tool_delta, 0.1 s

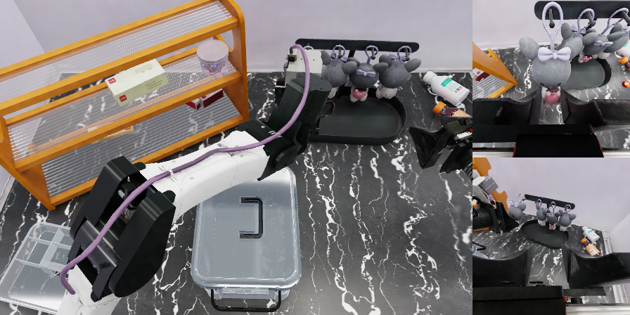R 303 506 395, -29 2 96, 96 1 29, 57. L 100 585 509, 22 38 90, 97 -5 -22, 35. Camera 705, -5 83 56, 100 6 0

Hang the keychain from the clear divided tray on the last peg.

R500500500500500500501 L506499508499501501497
